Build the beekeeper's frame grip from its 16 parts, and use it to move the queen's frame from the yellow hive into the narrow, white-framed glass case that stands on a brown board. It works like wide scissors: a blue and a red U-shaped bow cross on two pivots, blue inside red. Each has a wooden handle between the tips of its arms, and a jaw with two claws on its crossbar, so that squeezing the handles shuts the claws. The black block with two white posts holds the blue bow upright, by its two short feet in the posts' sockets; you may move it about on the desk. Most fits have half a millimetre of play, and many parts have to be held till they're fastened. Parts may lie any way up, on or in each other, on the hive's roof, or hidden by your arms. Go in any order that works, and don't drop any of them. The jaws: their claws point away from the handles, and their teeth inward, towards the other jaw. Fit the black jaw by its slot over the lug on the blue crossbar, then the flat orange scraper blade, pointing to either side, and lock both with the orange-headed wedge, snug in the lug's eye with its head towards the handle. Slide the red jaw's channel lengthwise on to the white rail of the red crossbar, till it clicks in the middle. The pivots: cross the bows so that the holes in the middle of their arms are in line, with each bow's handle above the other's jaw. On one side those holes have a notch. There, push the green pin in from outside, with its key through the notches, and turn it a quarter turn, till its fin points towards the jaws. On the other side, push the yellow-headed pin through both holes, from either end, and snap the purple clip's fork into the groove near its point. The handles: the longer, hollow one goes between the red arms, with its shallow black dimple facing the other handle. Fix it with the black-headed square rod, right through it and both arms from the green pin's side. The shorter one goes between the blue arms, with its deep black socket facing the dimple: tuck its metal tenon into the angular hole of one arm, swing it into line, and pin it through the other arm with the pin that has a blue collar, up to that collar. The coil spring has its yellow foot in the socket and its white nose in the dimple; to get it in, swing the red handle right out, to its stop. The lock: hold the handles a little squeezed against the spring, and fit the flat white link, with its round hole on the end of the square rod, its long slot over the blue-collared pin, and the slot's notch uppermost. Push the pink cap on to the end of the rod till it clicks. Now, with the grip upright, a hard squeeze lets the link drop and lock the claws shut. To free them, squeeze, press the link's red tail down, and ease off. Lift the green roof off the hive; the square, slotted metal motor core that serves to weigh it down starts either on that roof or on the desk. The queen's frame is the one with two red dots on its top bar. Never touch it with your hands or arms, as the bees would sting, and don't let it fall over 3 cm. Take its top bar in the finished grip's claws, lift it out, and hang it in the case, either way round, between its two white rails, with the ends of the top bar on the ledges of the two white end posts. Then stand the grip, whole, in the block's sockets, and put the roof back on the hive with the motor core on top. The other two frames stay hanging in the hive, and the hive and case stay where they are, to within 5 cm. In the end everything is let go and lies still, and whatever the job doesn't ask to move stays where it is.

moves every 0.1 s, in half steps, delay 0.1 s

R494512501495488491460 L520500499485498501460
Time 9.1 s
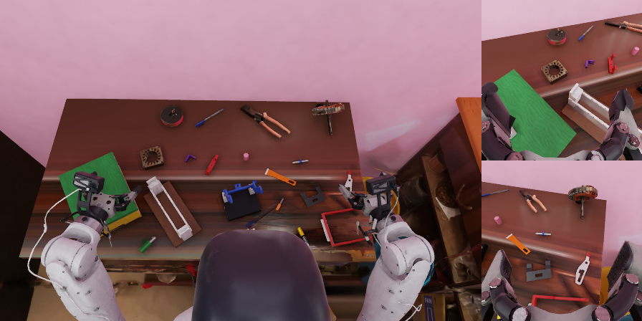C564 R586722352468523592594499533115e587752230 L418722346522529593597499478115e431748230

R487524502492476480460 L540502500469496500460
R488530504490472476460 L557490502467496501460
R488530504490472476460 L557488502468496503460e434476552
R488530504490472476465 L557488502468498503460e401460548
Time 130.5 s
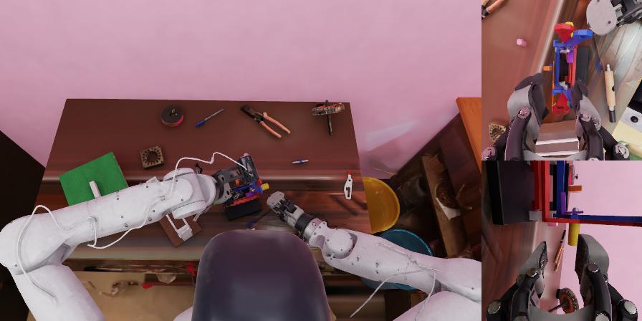C564 R522757341428535560480407530035e628690268 L502725340554575540539520410030e397671281

R480502483472506481500 L452484491499498462500
R478500484472506481500 L447492489497498463500
R477502482472506481500 L446494487497500463500
R478502484474506480500e481492528 L445498490496498462500
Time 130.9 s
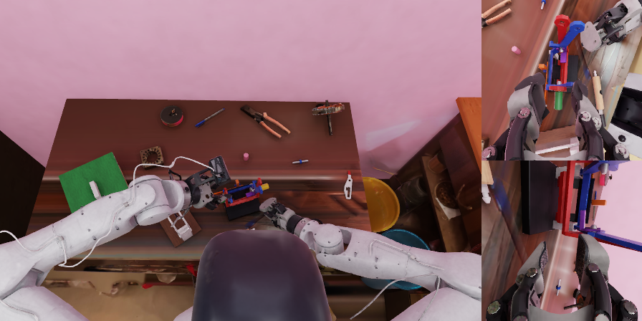C564 R518760335437558552468420551035e626686272 L494722336573558537541507409030e384676266

R477504482474504480500e474494533 L445500490497498463500
R475504481472506481500 L448504491495498464500
R477506481471506479500 L450504494495498464500
R477504485471504479500 L453504497495498464500
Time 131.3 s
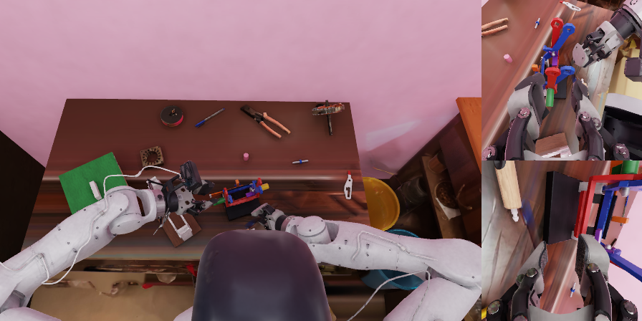C564 R514763328448577538459439568035e620684280 L486721332587536534539492408030e378680254

R478504489471504479500 L456506498496496466500
R478504489474506480500 L460506500496496466500e494524476
R478506489474506480500 L464506500495498464500e497526486
R477508487473506478500 L465506502495498464500
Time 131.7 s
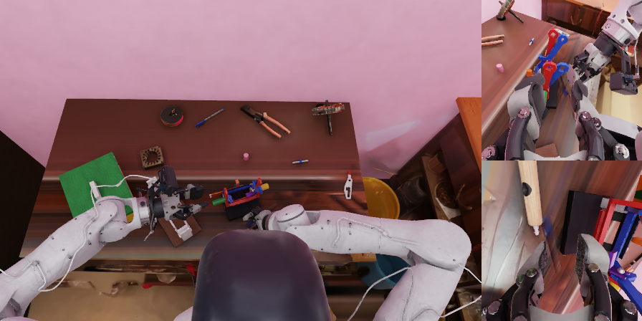C564 R509766321461590520453462580035e609680289 L480720330594511533534479408030e377684250

R478506489473506478500e435496540 L467508501496498466500
R478504489475504481500e440500533 L479510502497498481500
R481506489477504485500 L488510506
R487506493482504487500 L493502508
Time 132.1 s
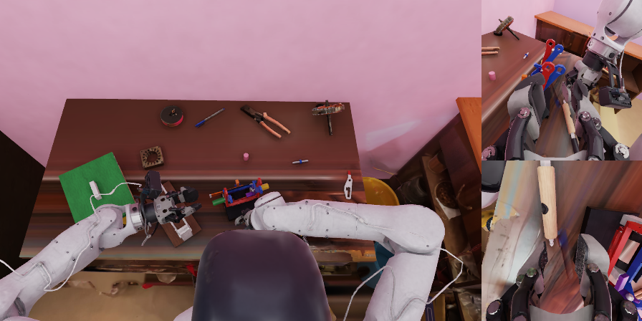C564 R505767316474597502451485586035e597679296 L477720329595498532530472409030e377687249

R496504502491504491500 L493500508
R497502504494504492500 L493500508
R498502501491504491500 L493500508
R495504498489504492500 L493500508
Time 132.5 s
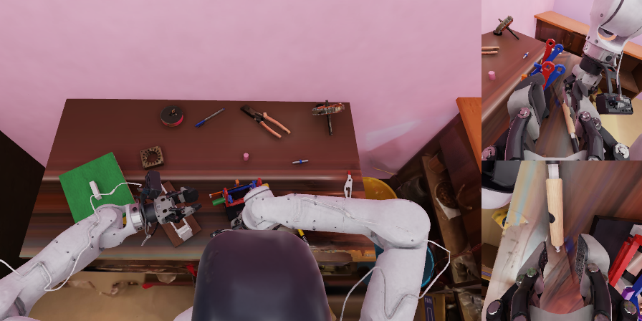C564 R503768313480598494451496587035e590678299 L477720329595498532530472409030e377687249

R497504499488504490500 L493500508
R497506499490504489500 L493500508
R500504504495504494500 L496498505
R505502506 L497498504
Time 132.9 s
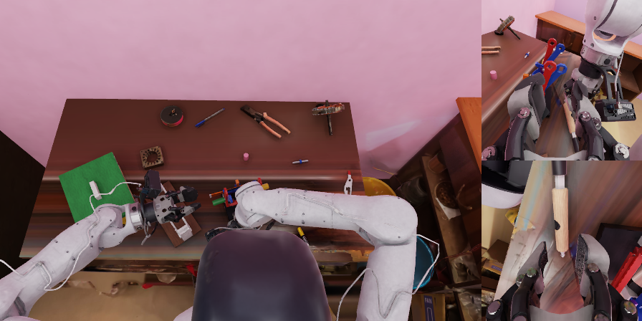C564 R502769312484598488452503588035e586678300 L476721330594498533531472409030e377687249

R508500507
R507500505
R507500505
R508502507
R508502507
R508500507
R506500508
R506500508
R508500507
R507500505
R507500505
R508500507
R506500508
R506500508
R505522504501500497500
R502540504
R502546499
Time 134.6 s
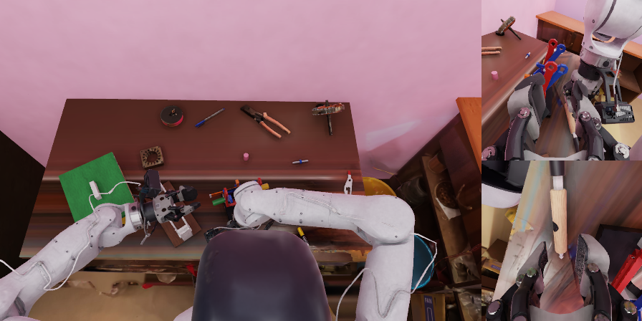C564 R501772312485598488451503587035e584679301 L476720330594498533531472409030e377687249

R503538501499500498500
R505522502
R505518502
R505518504
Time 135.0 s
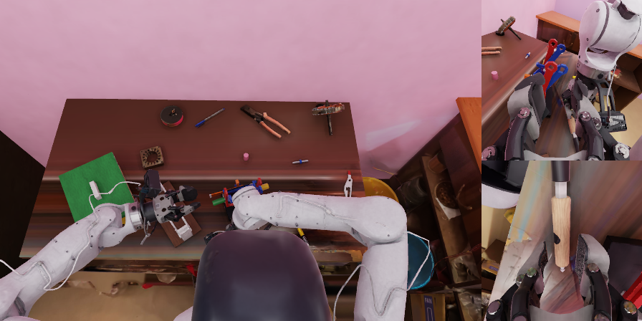C564 R501777311485598488450503587035e583683301 L476720330594498533531472409030e377687249

R505522504
R505520504
R505518504
R504516503
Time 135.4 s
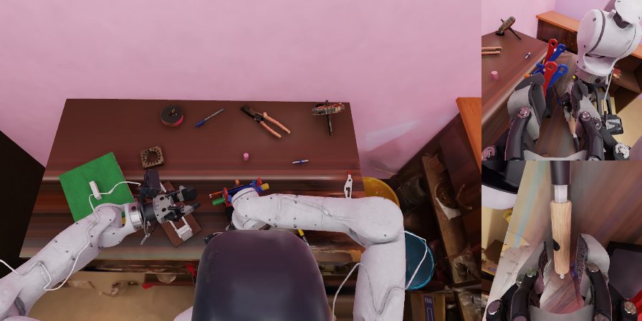C564 R501780311485598488450503587035e582684301 L476720330594498533531472409030e377687249

R505516504
R505512504501502497465
R507506505501502497465
R507504505501502497478
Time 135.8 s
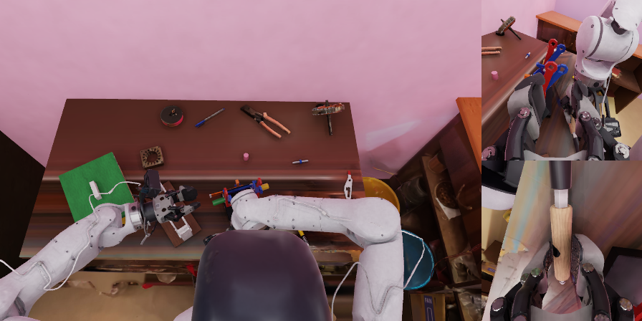C564 R500782311485598488450503587021e581685301 L476720330594498533531472409030e377687249

R508504507499502498480
R507504505499502498480
R507504505501502497480
R507504505
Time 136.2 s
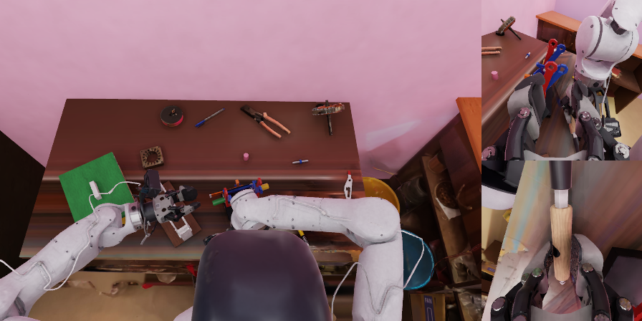C564 R500782311486598488450503586021e581685301 L476720330594498533531472409030e377687249

R507504505
R507504505
R507504505
R507504505
R507504505
R507504505
R507504505
R507504505
R507502505
R507502505
R507502505e506508499
R507504505e506508499
R507504505
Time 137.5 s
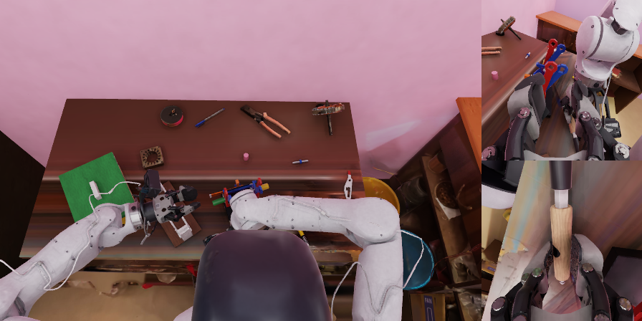C564 R500782311486598488450503587021e581686301 L476720330594498533531472409030e377687249

R507504505
R507502505
R507478505
R507452505
R504416521512504505490
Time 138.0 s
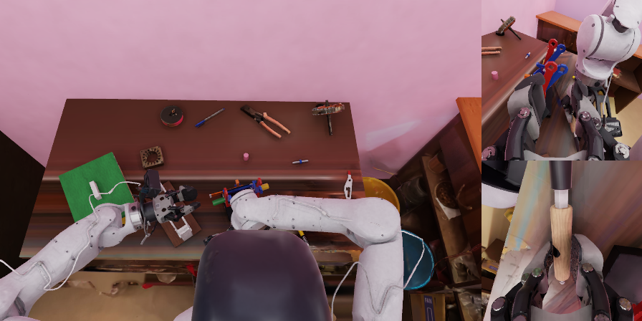C564 R501778310487598487450505587021e583683301 L476720330594498533531472409030e377687249

R505396531523506510490
R506386538531506513490
R506384538533506512490e554468479
R507382539533506512490e553476477
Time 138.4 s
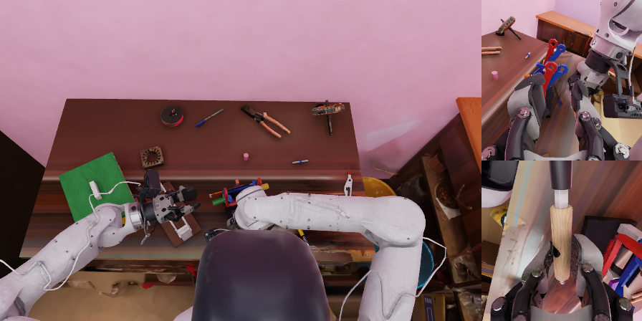C564 R501758317480598507454484587021e591675298 L476720330594498533531472409030e377687249

R506382538532506515490
R507386539535506516490
R509390540537506515490
R509416540537506515490
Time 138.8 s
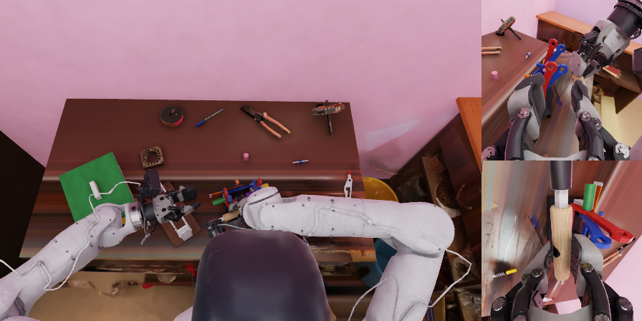C564 R501736325470591530459460582021e599670294 L476720330594498533531472409030e377687249

R509438540537506515490
R510466537535506516490
R510478537535508516490
R512496519517506507490
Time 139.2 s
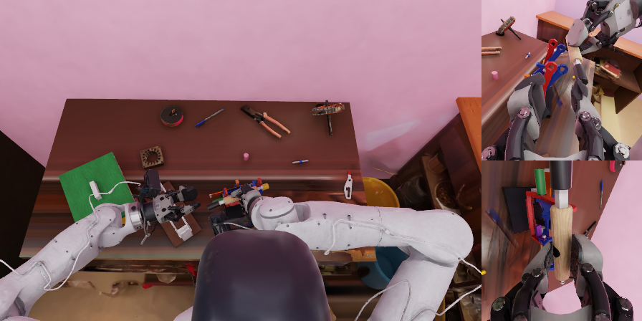C564 R501726335462575555469434569021e605670291 L476720330594498533531472409030e377687249

R509504513514504506490e515528494
R508500525521504510490e518534495
R511504521518504509490
R508504512509504504490
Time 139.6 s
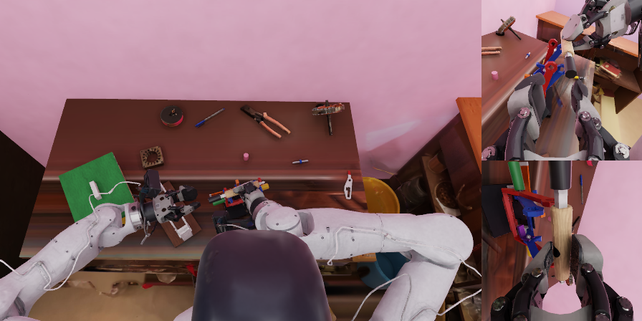C564 R502725339459565564474424560021e607674290 L476720330594498533531472409030e377687249

R508504512509504504490
R508500516513504504490
R510506515513504504490
R511504517514504506490
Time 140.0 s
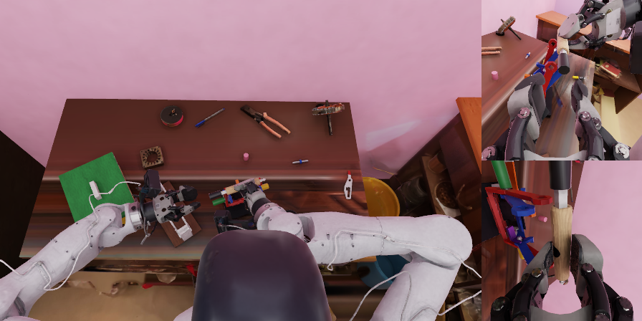C564 R502725342458556571478417552021e608677289 L476720330594498533531472409030e377687249

R510506515512504505490
R509506509504504503490
R506504504
R506502504
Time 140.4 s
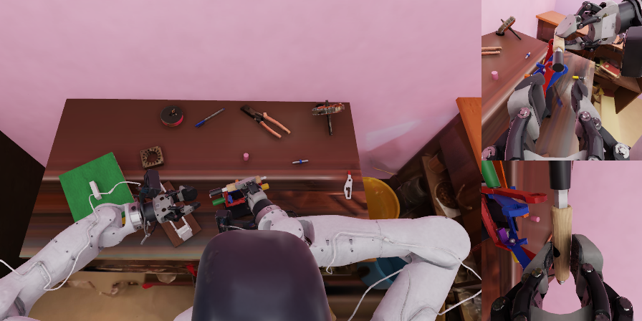C564 R502725343458553574480415549021e609678289 L476720330594498533531472409030e377687249

R506500504
R506500504
R507500505
R507500505
R507500505
R507500505
R507500505
R505500504
R502500504
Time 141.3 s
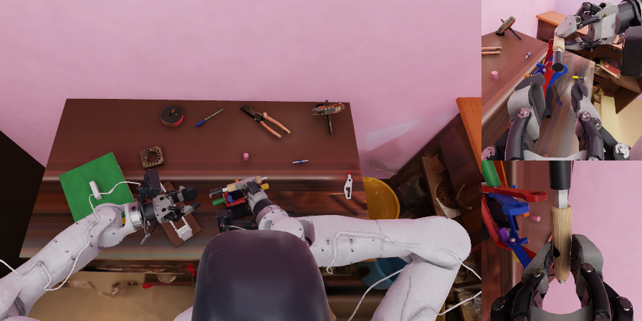C564 R503725344458553574480415549021e609678289 L476720330594498533531472409030e377687250

hold
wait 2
L523500510
L543498518501498497500
L538496512
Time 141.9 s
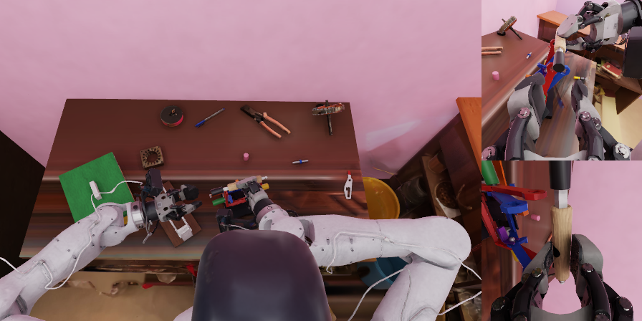C564 R503725344458553574480415550021e609678289 L481720332594497534532473409030e378688252

L531496509
L531498511
L531498509
L519498506
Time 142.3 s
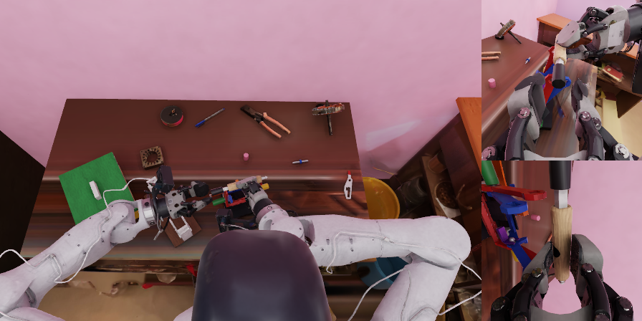C564 R503725344458553574480415549021e609678289 L486720334594497534532473409030e380689256

L516498505
L516498505
L518498504
L516498505
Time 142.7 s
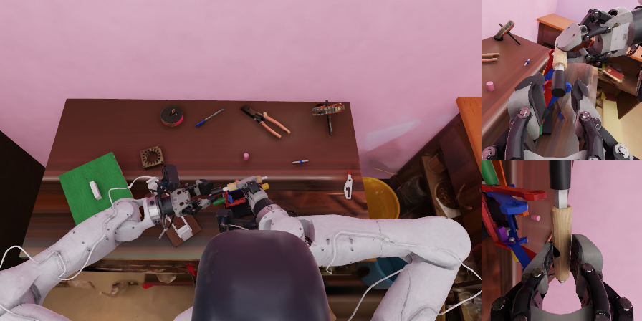C564 R503725344458553574480415549021e609678289 L488720335594497534532473409030e381690258

L516498505
L516498505
L511498503
L505500502499500498470
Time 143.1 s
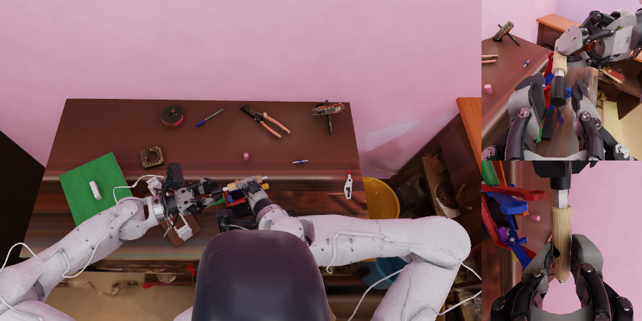C564 R503725344458553574480415549021e609678289 L491720336594497534532473409030e382691260

L503500501499500498470
L502500499500500500482
L502500499500500500483
L502500499500500500483
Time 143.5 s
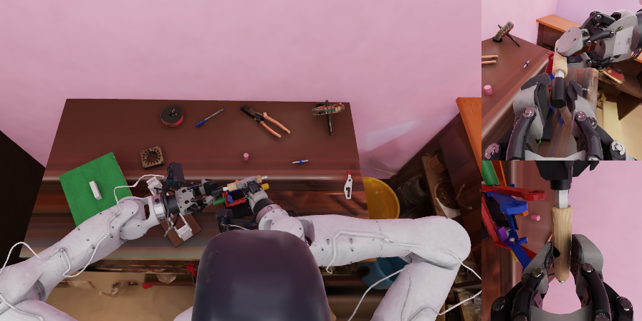C564 R503725344458553574480415549021e609678289 L491720336594497534532473409017e381691259

L502500499500500500483
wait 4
L491500496
L480500492
L464502487
L453502484
L447502480
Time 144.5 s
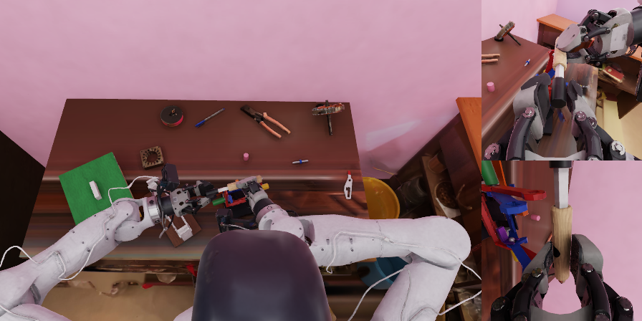C564 R503725344458553574480415550021e609678289 L484720334594497534532473409017e379689255

L445502481
L444504479
L445504481
L445504481
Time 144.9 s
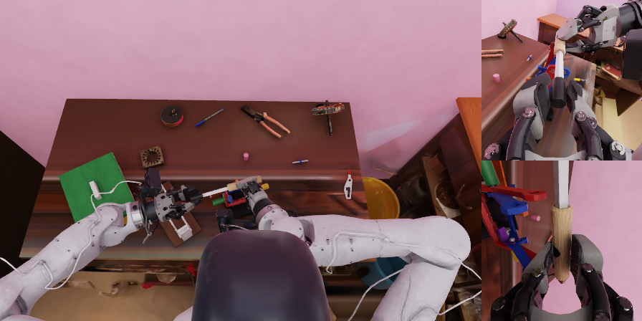C564 R503725344458553574480415550021e609678289 L474720330594496534532473409017e377686249

L443504482
L442504483
L444506484
L463506490
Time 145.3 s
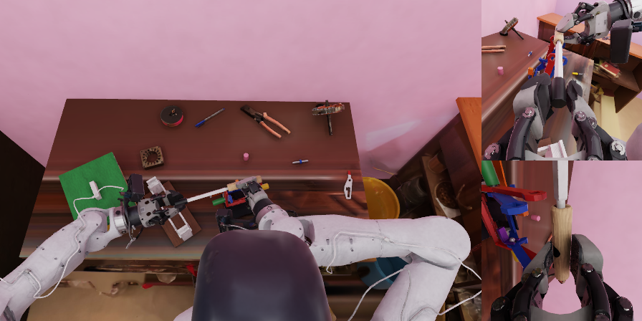C564 R503725344458553574480415550021e609678289 L464720326594496534531473409017e375684243

L477516494
L482524496
L483528497498498501490
L490524498
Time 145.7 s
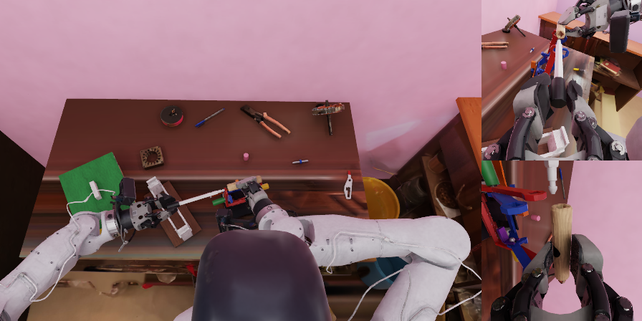C564 R503725344458553574480415550021e609678289 L460723325594497534532473409017e375684242

L496520500497498499490
L496520502
L497518499
L496518500498498501490
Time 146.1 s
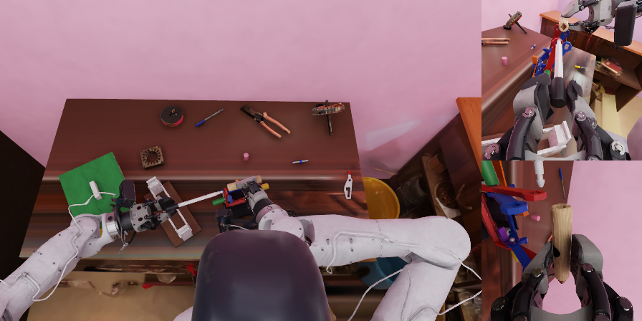C564 R503725344458553574480415550021e609678289 L459727325593497535533472410017e375685242

L496518500
L497512499
L500506500
hold
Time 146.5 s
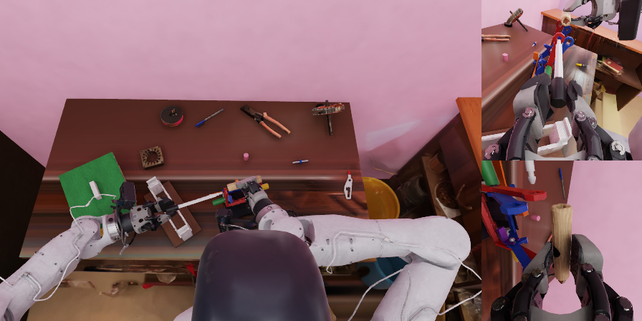C564 R503725344458553574480415550021e609678289 L459729325593497536534472410017e375685243

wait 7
R501504502499500503490 L501500502
R501508502498498505490 L502498504502504499490
R502514504496498506490
R504514503495500507490
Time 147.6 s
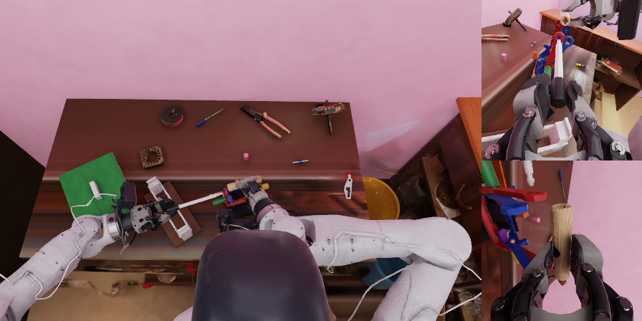C564 R503727344456552573483415550021e610679288 L459729326594497535532472410017e375686243

R502514504495500507490
R502514504495498507490
R501514502
R503514501
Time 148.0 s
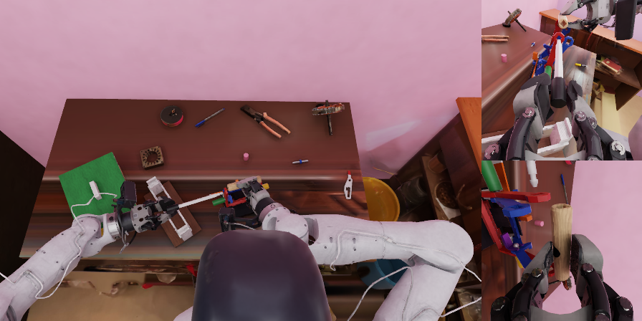C564 R503728345453552572486415551021e612681287 L459729326594497534532472409017e375686244

R502518499
R502520499
R497520495
R495520491
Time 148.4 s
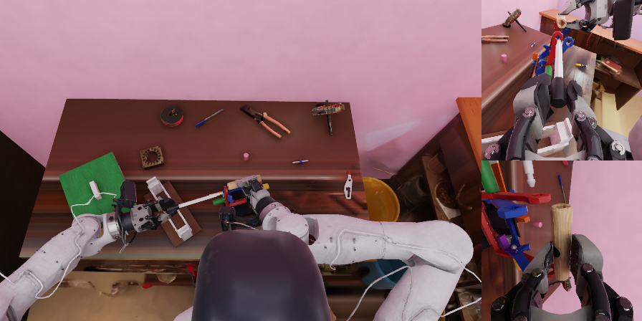C564 R502729345453551572486415551021e611681288 L459729326594497534532472409017e375686244

R496518493497502495490
R496502497502502495490
R496500497502500495490
R496496497501500493490
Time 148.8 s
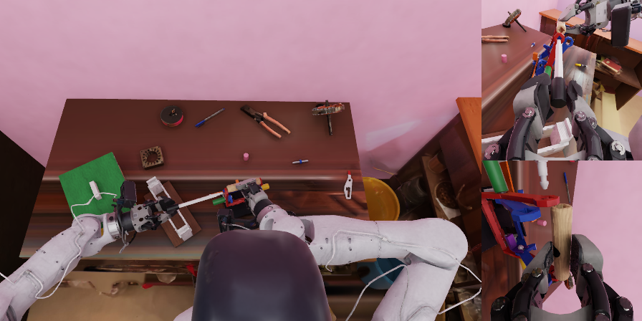C564 R502731345456553572483416552021e609681289 L459729326594497534532472409017e375686244

R495496498503500492490
R493494499504500494490
R498502501
R500508500
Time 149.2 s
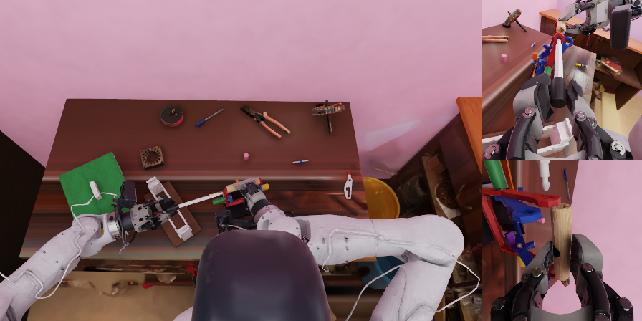C564 R502731345458554573480416550021e608680290 L459729326594497534532472409017e375686244

R500512500
R500516500
R500516500
R500518500
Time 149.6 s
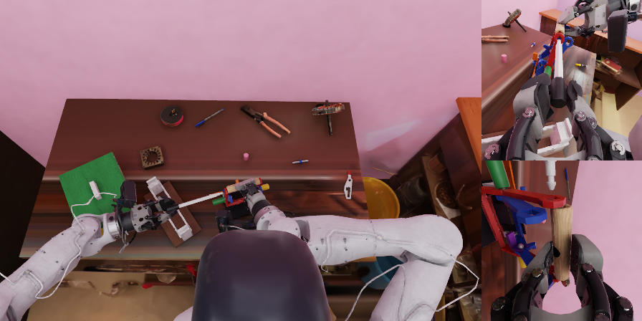C564 R502733345458554573480416550021e608682290 L459729326594497534532472409017e375686244

R498510501e502516499
R498506501e502512499
hold
hold
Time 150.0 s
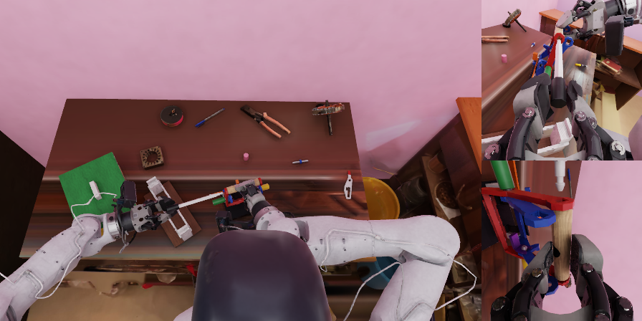C564 R502734345458554573480416550021e608683290 L459729326594497534532472409017e376686244

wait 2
R501498497 L511500503
R500498496 L522500507
R500498496 L518500504
R500496496 L508500498
